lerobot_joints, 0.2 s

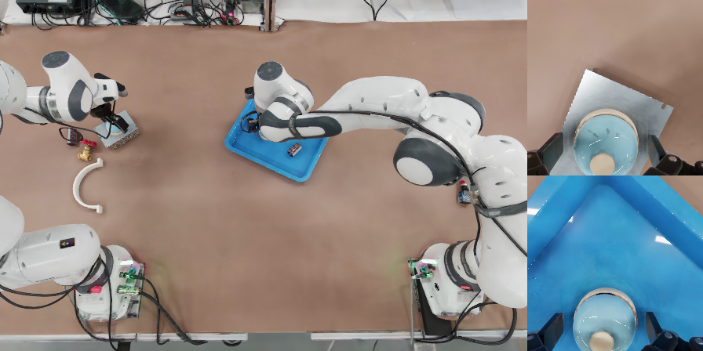R joints 42 51 7 -80 -9 132 39, 482 21 13, 0 0 -100, 27 -96 0, 84. L joints 13 16 -8 -138 5 155 30, 490 570 48, 0 -1 -100, -49 -87 0, 84. Camera -70 35 1045, 35 0 -94, 0 -100 0
{"right_j1.pos": 42.2, "right_j2.pos": 51.4, "right_j3.pos": 7.4, "right_j4.pos": -79.7, "right_j5.pos": -8.6, "right_j6.pos": 132.3, "right_j7.pos": 38.5, "right_grip.pos": 100, "left_j1.pos": 12.9, "left_j2.pos": 15.7, "left_j3.pos": -8.1, "left_j4.pos": -138.3, "left_j5.pos": 5.3, "left_j6.pos": 155.3, "left_j7.pos": 30.4, "left_grip.pos": 100}

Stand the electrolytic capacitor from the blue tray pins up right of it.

{"right_j1.pos": 42.2, "right_j2.pos": 50.9, "right_j3.pos": 7.4, "right_j4.pos": -80.6, "right_j5.pos": -8.5, "right_j6.pos": 132.6, "right_j7.pos": 38.9, "right_grip.pos": 100, "left_j1.pos": 12.9, "left_j2.pos": 15.7, "left_j3.pos": -8.1, "left_j4.pos": -138.3, "left_j5.pos": 5.3, "left_j6.pos": 155.3, "left_j7.pos": 30.4, "left_grip.pos": 100}
